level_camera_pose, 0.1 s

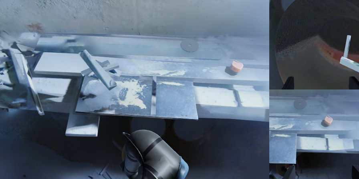R 372 341 288, 4 88 47, 100 -1 -6, 88. L 18 1290 271, -35 82 45, 50 57 -65, 88. Camera 762, -2 85 53, 100 2 0
R593585322504588547600499494088 L504822318465582545550557435088

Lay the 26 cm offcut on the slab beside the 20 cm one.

L505822318465582545550557435088
